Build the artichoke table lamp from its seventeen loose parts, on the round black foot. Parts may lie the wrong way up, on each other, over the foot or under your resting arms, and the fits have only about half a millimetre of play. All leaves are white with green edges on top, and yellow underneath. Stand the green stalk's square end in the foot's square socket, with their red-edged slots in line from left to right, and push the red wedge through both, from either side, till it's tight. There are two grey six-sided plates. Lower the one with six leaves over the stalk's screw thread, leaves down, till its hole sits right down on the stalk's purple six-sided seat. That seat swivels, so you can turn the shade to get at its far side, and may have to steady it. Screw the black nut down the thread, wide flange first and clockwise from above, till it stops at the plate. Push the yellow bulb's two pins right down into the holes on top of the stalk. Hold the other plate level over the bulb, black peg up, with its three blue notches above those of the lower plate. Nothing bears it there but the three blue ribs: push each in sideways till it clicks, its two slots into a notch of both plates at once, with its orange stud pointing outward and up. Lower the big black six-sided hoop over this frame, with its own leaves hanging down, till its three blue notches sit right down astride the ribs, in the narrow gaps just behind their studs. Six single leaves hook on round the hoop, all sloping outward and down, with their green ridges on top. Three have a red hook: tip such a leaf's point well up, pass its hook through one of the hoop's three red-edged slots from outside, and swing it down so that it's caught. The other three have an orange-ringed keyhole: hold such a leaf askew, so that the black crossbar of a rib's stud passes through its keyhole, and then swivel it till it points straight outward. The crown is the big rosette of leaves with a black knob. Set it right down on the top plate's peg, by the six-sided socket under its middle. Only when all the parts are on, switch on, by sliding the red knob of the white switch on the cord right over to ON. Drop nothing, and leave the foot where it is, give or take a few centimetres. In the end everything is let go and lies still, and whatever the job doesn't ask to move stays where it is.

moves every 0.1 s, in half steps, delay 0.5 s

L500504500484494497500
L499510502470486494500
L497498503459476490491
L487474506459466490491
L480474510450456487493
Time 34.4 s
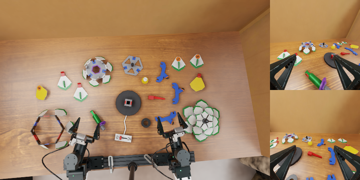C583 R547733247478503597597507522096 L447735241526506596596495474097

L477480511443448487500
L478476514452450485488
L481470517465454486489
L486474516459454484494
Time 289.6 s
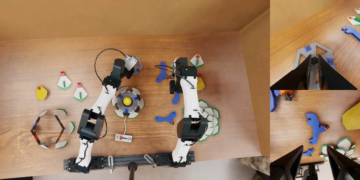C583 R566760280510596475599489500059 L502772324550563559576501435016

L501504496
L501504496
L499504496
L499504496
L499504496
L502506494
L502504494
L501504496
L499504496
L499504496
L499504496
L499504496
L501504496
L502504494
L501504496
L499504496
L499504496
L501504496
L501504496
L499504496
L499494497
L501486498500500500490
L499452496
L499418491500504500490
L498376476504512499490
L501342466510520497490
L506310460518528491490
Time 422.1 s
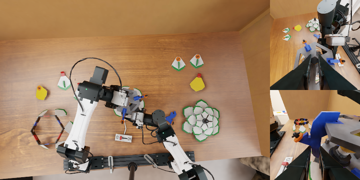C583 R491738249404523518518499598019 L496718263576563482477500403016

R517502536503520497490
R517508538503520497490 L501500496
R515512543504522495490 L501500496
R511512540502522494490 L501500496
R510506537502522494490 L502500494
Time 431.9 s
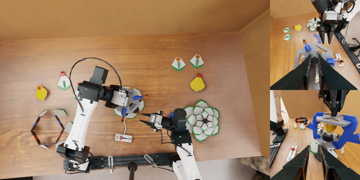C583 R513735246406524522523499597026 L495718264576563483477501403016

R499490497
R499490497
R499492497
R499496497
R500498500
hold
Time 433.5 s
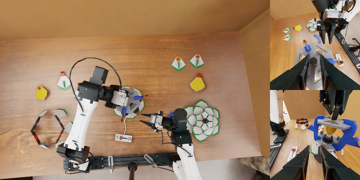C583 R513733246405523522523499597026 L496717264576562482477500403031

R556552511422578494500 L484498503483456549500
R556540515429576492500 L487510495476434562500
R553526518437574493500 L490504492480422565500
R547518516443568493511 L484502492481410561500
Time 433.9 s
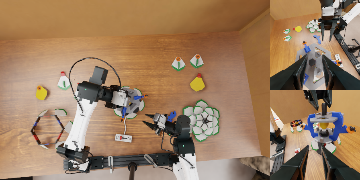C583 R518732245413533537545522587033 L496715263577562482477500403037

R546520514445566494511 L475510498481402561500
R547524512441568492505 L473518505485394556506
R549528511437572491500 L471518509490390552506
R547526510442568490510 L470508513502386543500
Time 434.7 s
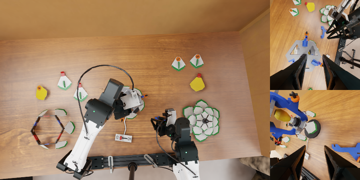C583 R533742243450574545584555503046 L498711257544589507542486410042

R555526506438574489500 L462504517533382516500
R557526507439576487500 L462498518539384509500
R555526506437576487500 L462492518544386507500
R554528504438574485500 L460490518545398505500
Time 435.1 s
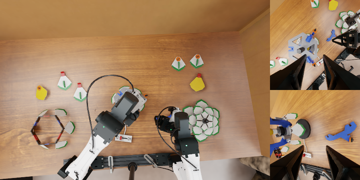C583 R538744242463587534582548467056 L500709255528593526576495435042

R554528504439572485500 L465492522544412502500
R539544503452558485500 L470500538540432501500
R524558504466544488500 L471512547533450503500
R511558500478526490500 L473520548525466509500
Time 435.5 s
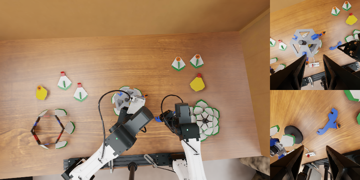C583 R544746242474596510565525428056 L501709252507590543598503478042

R506554496486516493500 L472524539517478512500
R502550488487510494500 L473520535514484513500
R502548482487506494500 L470518532512488515500
R500542481487504494500 L468514531510488514500
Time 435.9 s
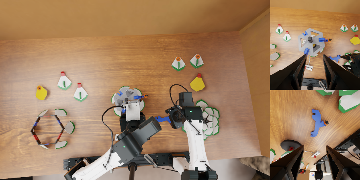C583 R550751243477596487536496407056 L500706253492582557598497517042

R500540481487504494500 L467512529510490514500
R502538482489502496500 L468508525510490514500
R500538481489502496500 L470508519509492516500
R500532481489500496500 L471504517510492514500
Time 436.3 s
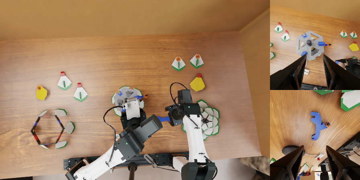C583 R550755245477597487531495405056 L501709255491580559598495522042

R503530480487500494500 L471504517510492514500
R503526480489500494500 L471504517510492514500
R502526482489500494500 L471500517510492514500
R502526482489500494500 L471500517510492514500
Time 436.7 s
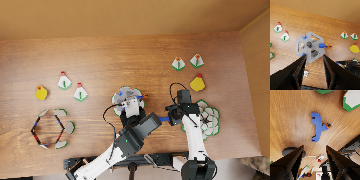C583 R550758245477597487529495405056 L500710257490580559597495523042

R502526482489500494500 L471500517510492514500
R502526482489500494500 L471500517510492514500
R502526482489500494500 L471500517510492514500
R500526481489500494500 L471500517510492514500
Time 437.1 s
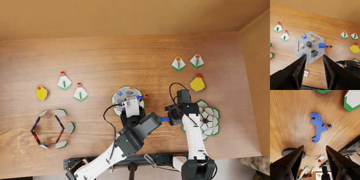C583 R550758245477597487529494405056 L500711257490580559597495523042

R501520484491500495500 L474498514510494514500
R501510490495500496500 L481496512509494510500
R502508494 L487494508508496507500
R502508494 L489494507507498505500
R502508494 L492496506505498504500
R502508494 L492494504505498504500
R502508494 L492494504505498504500
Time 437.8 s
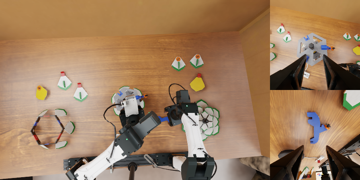C583 R550760244477596484529491405056 L498711258486579560597498525042

R502506494 L492494504
R501504496 L492494504
L492494504
L492494504
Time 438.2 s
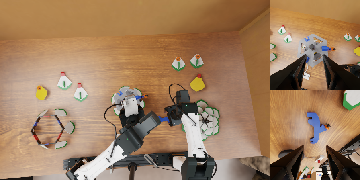C583 R550760244477596484529491405056 L497711259485578561597499525042

L492494504
L492494504
L493496502
L495496502
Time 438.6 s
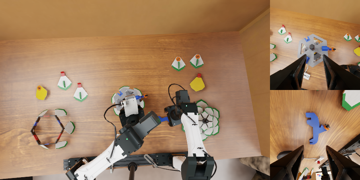C583 R550761243478596483529489405056 L497711259485578561597499525042

hold
hold
hold
L492512512499498497500
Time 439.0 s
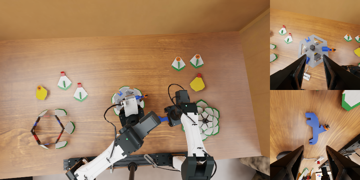C583 R550761243479596483529489405056 L497711259484577562597500526042

L484522522496496494500
L479528524493496495500
L486528516491500495500
L495524507491502495500
L501520503493504495500
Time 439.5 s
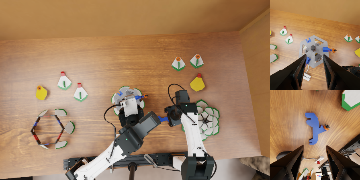C583 R550761243479596483529489405056 L496711260484576562597500526042

L505520504495504496500
L505520504495504496500
L502520505494502498500
L502520505494502498500
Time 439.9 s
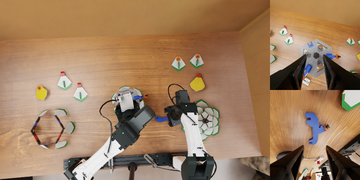C583 R550761243479596483529489405056 L492714265482577561595498530042

L505520504495502496500
L506518500494504498500
L505514498494504498500
L508510496495504496500
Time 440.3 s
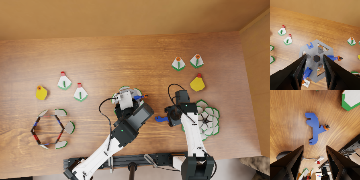C583 R550761243479596483529489405056 L492716266483577561596498529042

L506510496495502496500
L506508496
L506506496
L506506496
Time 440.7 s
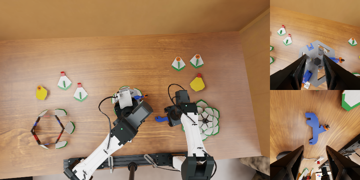C583 R550761243479596483529489405056 L491718267483577561596498529042

L508506496
L508506496
L508506496
L506506496
L508506496
L506504496
L505504498
L505504498
L505504498
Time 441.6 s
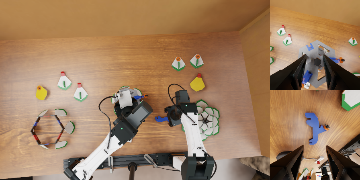C583 R550761243479596483529489405056 L491718267483578561596498529042

L503504497
L505504498
L503504497
L503504499
L503502499
L503502499
L503502499
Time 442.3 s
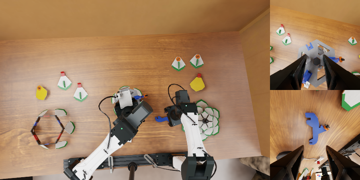C583 R550761243479596483529489405056 L492719267484578560596498529042

L503502499
hold
L503502499498500499495
L503502499500500500495
L500502500500500500495
L500502500500500500495
L500502500500500500495
L500502500500500500495
L500502500500500500495
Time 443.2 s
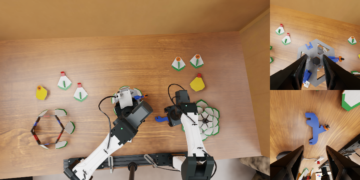C583 R550761243479596483529489405056 L492719267484579560596497528038

L500502500500500500495
L500502500500500500495
L500500500500500500495
L501500498500500500495
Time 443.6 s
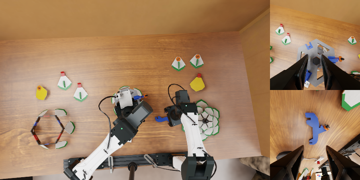C583 R550761243479596483529489405056 L492719267484579560596497528032

L500500500500500500495
L500500500500500500495
L500500500500500500495
L500500500500500500495
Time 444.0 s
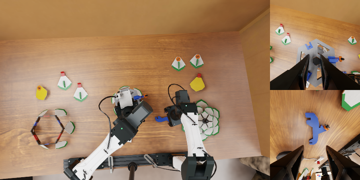C583 R550761243479596483529489405056 L492719267484579560596497528025

L500500500500500500495
L500500500500500500495
L500500500500500500495
L500500500500500500495
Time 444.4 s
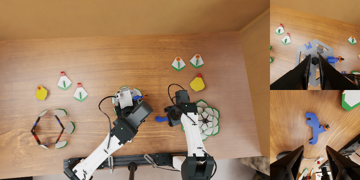C583 R550761243479596483529489405056 L492719267485579560596497528019

L500500500500500500509
hold
hold
hold
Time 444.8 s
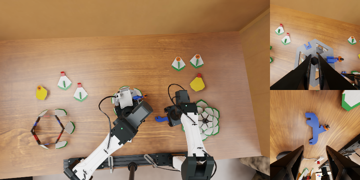C583 R550761243479596483529489405056 L492719267485579560596497528016

R496524494500500500493 L500500500500508500500
R493544491501500498493 L500500500500514500500
R492540487 L501500498499514502500
R494536485496500499492 L501500496499514504500
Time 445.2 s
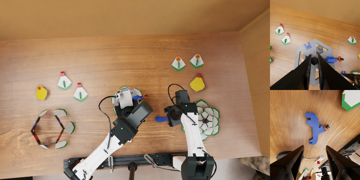C583 R550761243479596483529489405056 L492719267485579560596497528016

R496532492500502500492 L503500497499516502500
R497532490 L501500496499516502500
R495526490 L501500498497514501500
R494522492 L501500498497516503500
R496520494 L501500498499516502500
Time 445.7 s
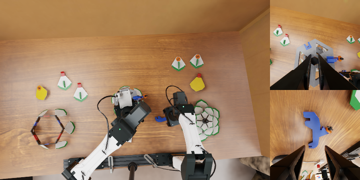C583 R549768242479596483530490405045 L492719267488578561597497523016

R496518494 L501500496499518502500
R496514494 L501500496499518504500
R498508495 L503500497499524504500
R499504497 L503500497499528504500
